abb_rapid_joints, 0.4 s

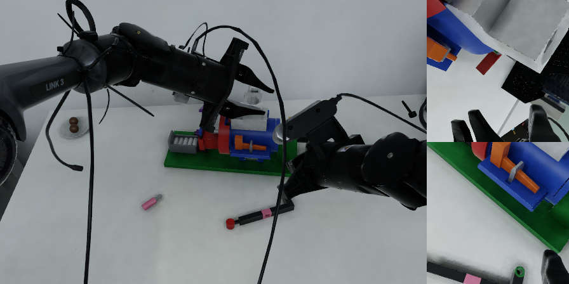R joints 34 97 -43 53 -8 -59, 362 -94 104, 65 29 -70, 52 -84 13, 15. L joints -20 120 -94 -65 49 -21, 433 -36 182, 21 -80 -57, 50 -41 76, 28. Camera -12 20 547, 69 4 -72, 0 -100 -5
T_ROB_R: MoveAbsJ [33.7,97.0,-43.2,53.0,-8.2,-59.1], vmax, fine, tool0;
T_ROB_R: g_MoveTo 14.7;
T_ROB_L: MoveAbsJ [-20.5,120.3,-93.9,-65.1,48.9,-20.9], vmax, fine, tool0;
T_ROB_L: g_MoveTo 28.3;

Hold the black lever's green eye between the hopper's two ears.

T_ROB_R: MoveAbsJ [30.6,100.9,-53.1,41.9,20.9,-82.6], vmax, fine, tool0;
T_ROB_R: g_MoveTo 23.2;
T_ROB_L: g_MoveTo 29.4;
